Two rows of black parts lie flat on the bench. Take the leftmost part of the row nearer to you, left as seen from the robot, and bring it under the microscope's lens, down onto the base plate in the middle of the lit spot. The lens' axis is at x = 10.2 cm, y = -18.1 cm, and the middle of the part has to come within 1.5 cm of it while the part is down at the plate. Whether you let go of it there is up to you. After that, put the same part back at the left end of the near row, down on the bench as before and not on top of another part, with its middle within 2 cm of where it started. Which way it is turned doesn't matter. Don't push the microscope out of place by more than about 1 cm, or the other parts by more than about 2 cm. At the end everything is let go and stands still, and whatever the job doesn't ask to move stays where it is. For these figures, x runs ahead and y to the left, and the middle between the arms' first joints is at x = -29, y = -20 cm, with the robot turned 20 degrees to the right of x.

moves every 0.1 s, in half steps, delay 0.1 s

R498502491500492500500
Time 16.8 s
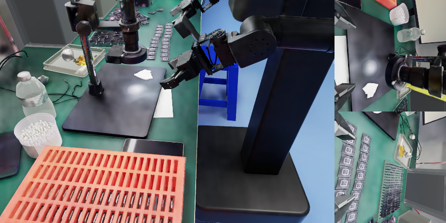C542 R500611532418557495492498600107e626551535 L494611419419557518521500598107e617552395

R498502485500484500500
R497506474499472502490e486494579
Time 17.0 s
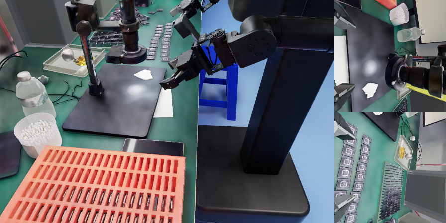C542 R500611530418557492489498599107e625551537 L494611419419557518521500598107e617552395

R493508465499464502490e476496597
R495514461500460500485
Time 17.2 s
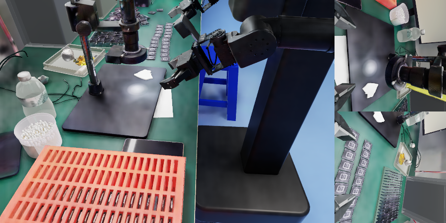C542 R500611527419557483478499598102e624551544 L494611419419557518521500598107e617552395

R493510459498460501491
R494512463499460504488
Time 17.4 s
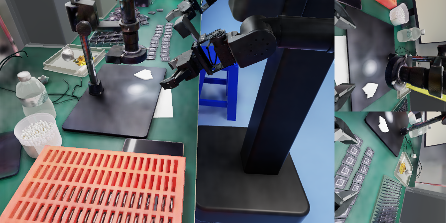C542 R500613523423556471464500593093e621551551 L494611419419557518521500598107e617552395

R493514465499462504492
R493518465499462502488
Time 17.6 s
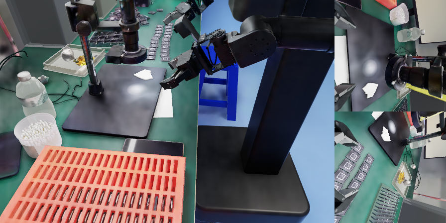C542 R499614519427555459452500587087e617552557 L494611419419557518521500598107e617552395

R492516464499460502492
R491518466499460502488
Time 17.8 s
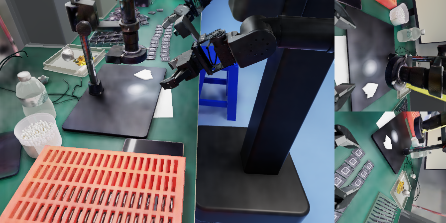C542 R499616514433554449440501580080e613553562 L494611419419557518521500598107e617552395

R490520468499462502492
R490522470499462504488
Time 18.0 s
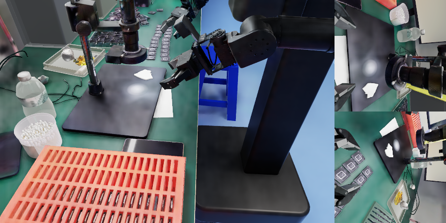C542 R499618511441554439429502570073e607554566 L494611419419557518521500598107e617552395

R490522470499460504492
R491524473501462502488
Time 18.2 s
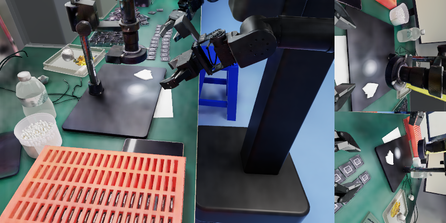C542 R499620507450553431420502559067e602556569 L494611419419557518521500598107e617552395

R489524472501462504491
R489526472499460504494
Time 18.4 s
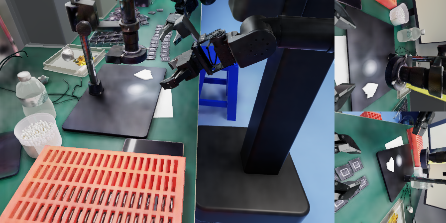C542 R499622504460552425412501548060e595558571 L494611419419557518521500598107e617552395

R490526478499464502500
R486516490499478502500
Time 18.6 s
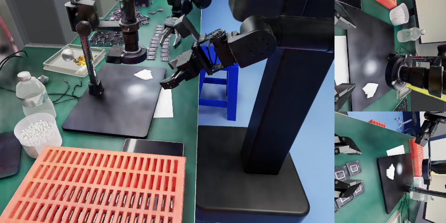C542 R499625501471551419406501534056e589561571 L494611419419557518521500598107e617552395

R488514490499484504500
R495516490499482502500
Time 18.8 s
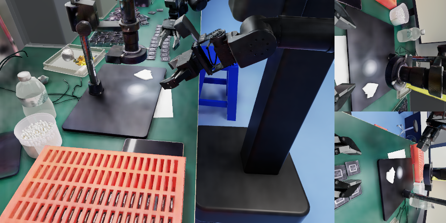C542 R499627500477551417404501527056e585562571 L494611419419557518521500598107e617552395

R495514488499482502500
R492510491499486502500
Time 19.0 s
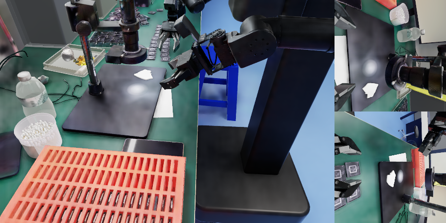C542 R499629499483551416402501521056e582564571 L494611419419557518521500598107e617552395

R494508492499490502500
R494508492499490502500
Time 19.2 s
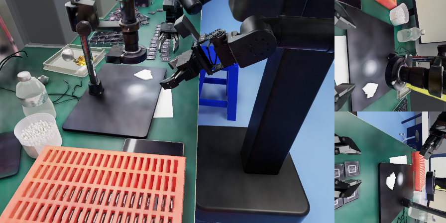C542 R498630498486551415401500516056e579565570 L494611419419557518521500598107e617552395

R496510491499486502500
R494510492500488500500
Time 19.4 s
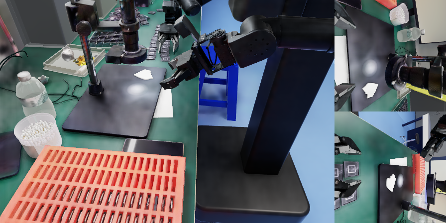C542 R499631497490550414401500512056e577565570 L494611419419557518521500598107e617552395

R493504496
R494500498
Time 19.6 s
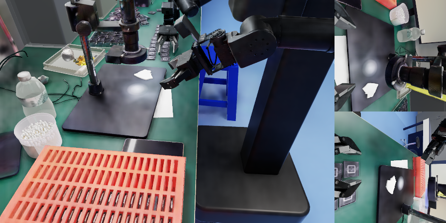C542 R498632497493550414400500509056e575566569 L494611419419557518521500598107e617552395

hold
hold
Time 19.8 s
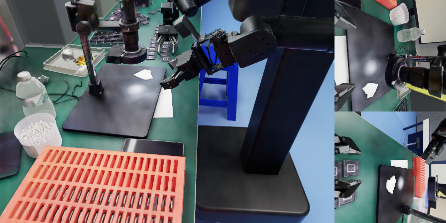C542 R498632497493550414400500508056e574566569 L494611419419557518521500598107e617552395

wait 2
R499504498
R497510497
R497512497
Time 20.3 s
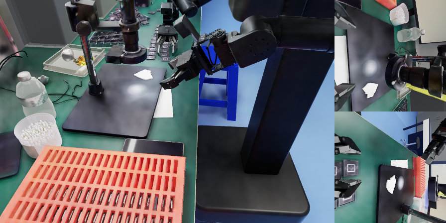C542 R498632496493550414400500508056e574567568 L494611419419557518521500598107e617552395

R496512499
R498512499
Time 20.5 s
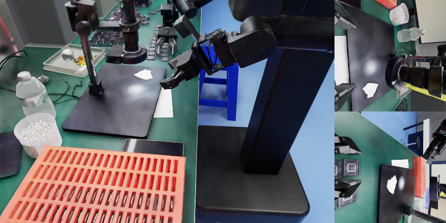C542 R497634496493550414400500508056e574567568 L494611419419557518521500598107e617552395

R498510499
R500506500
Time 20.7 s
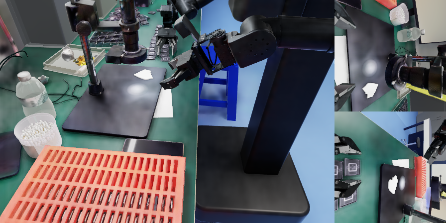C542 R497635496493550414400500508056e573567567 L494611419419557518521500598107e617552395

R500506500
R500508500
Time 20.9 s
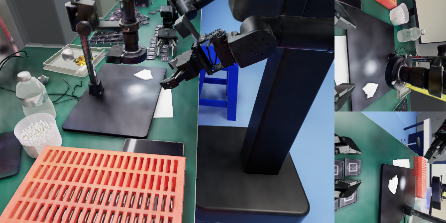C542 R497635496493550414400500508056e573568567 L494611419419557518521500598107e617552395

R500508500
R500510500
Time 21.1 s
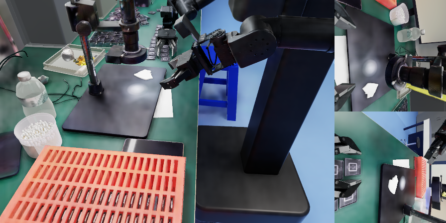C542 R497635496493550414400500508056e573568567 L494611419419557518521500598107e617552395

R500500500
R500500500500500500500
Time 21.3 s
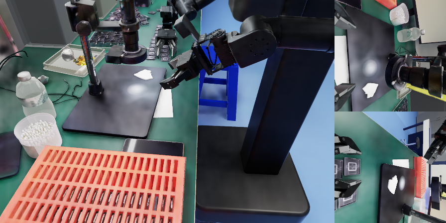C542 R497635496493550413400499508056e572568566 L494611419419557518521500598107e617552395

hold
hold
